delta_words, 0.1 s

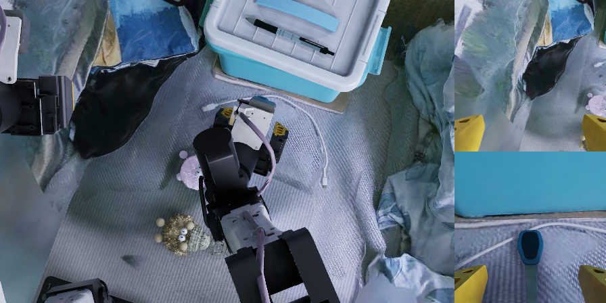R 48 923 270, 29 53 80, 94 -1 -34, 68. L -248 636 224, 2 87 49, 100 0 -4, 74. Camera 954, 0 97 23, 100 0 0

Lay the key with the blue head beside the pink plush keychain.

R right 2 down 4 away 12 ccw 1 close 8 L right 0 close 1
